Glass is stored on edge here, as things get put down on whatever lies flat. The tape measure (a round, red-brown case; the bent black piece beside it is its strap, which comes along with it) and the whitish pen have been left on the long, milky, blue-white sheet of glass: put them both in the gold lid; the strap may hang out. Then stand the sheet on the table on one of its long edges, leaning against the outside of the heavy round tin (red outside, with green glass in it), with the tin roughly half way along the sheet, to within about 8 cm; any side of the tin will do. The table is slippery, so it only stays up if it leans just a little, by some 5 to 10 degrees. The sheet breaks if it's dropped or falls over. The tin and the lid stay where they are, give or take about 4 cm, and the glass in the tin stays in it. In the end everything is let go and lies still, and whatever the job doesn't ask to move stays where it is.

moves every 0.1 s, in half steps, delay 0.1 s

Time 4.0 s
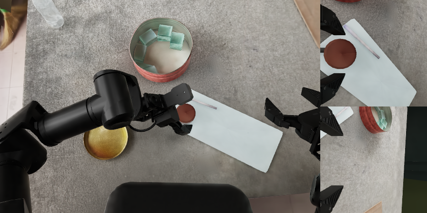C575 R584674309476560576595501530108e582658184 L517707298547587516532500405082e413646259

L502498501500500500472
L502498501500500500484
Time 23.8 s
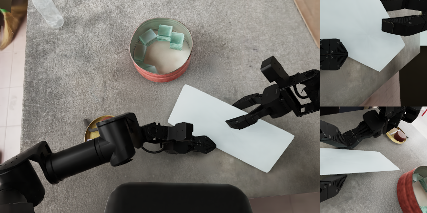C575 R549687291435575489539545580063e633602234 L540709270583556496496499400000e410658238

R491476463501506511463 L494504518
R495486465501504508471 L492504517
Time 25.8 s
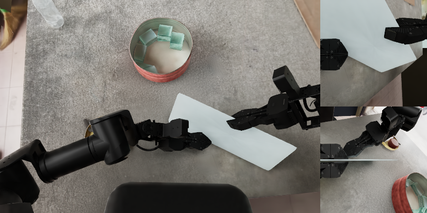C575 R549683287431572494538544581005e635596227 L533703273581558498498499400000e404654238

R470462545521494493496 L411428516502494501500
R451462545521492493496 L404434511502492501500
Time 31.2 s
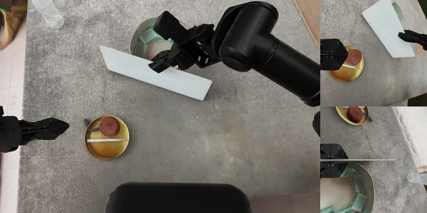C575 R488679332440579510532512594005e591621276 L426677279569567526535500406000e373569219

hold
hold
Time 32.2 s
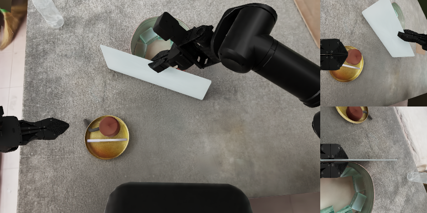C575 R488680332440579511532511594005e591621276 L426677279569567526535500406000e373569219

R501506493497500500520
R500506490497500500516
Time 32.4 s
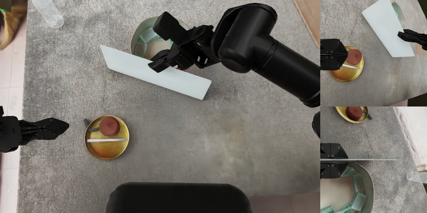C575 R488680333440579512533511594018e591621276 L426677279569567526535500406000e373569219

R502508488497500500507
R500506490
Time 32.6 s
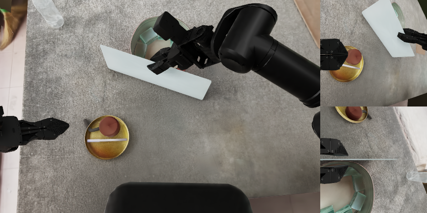C575 R488680332440579512533511594024e591622276 L426677279569567526535500406000e373569219

R501504496
hold
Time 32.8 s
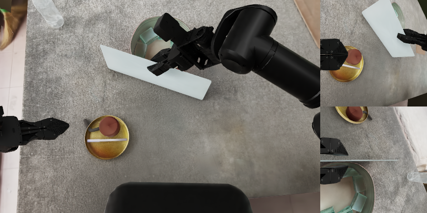C575 R488681332440579511533512594024e591622276 L426677279569567526535500406000e373569219

hold
R505494497500500500508
R510486497500500500508
R527462498502500504517
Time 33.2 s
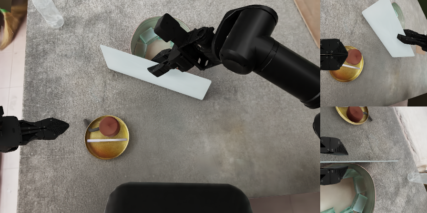C575 R489680331440579511533512594030e593621275 L426677279569567526535500406000e373569219

R539442495503500505514
R555430498505500509512
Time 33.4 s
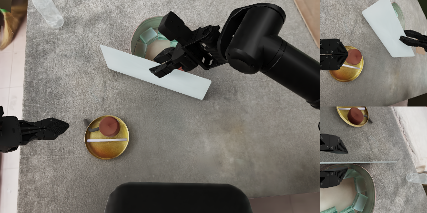C575 R493674330438578511532512594040e597619274 L426677279569567526535500406000e373569219

R559424493506500512506
R551444497505502509500
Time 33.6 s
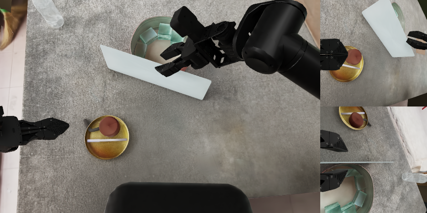C575 R499667329435575512531512594045e603617271 L426677279569567526535500406000e373569219

R531462496504500508500e533498475
R514484496e513506487
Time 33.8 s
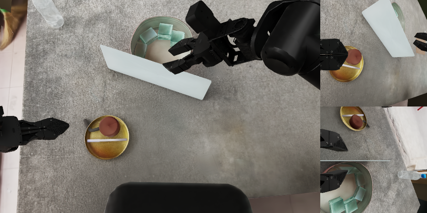C575 R502662328432573513531512594046e607616268 L426677279569567526535500406000e373569219

R506496502
hold
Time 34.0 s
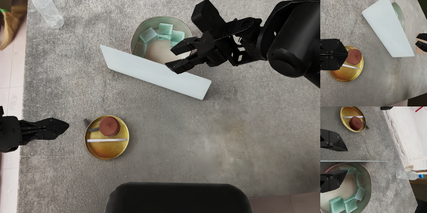C575 R502662328432572513531512594046e608616267 L426677279569567526535500406000e373569219

hold
hold
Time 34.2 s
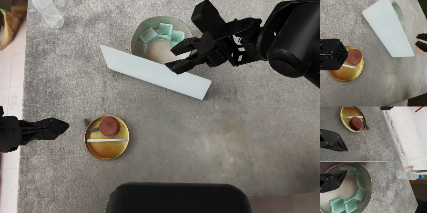C575 R502662328432572513531512594046e608616267 L426677279569567526535500406000e373569219

hold
hold
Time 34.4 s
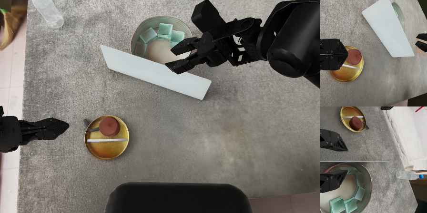C575 R503662329432572513531512594046e608616267 L426677279569567526535500406000e373569219

hold
hold
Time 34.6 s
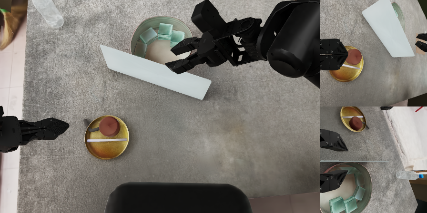C575 R503662329432572513531512594046e608616267 L426677279569567526535500406000e373569219

hold
hold
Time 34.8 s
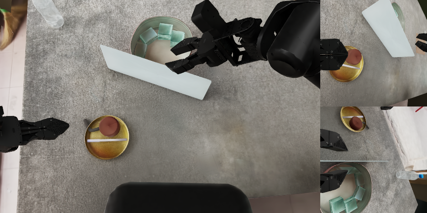C575 R503662329432572513531512594046e608616267 L426677279569567526535500406000e373569219

hold
hold
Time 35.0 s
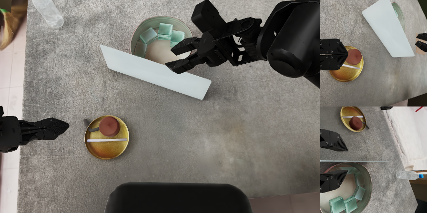C575 R503662329432572513531512594046e608616267 L426677279569567526535500406000e373569219

hold
hold
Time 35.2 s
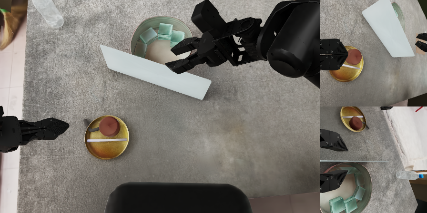C575 R503662329432572513531512594046e608616267 L426677279569567526535500406000e373569219

done
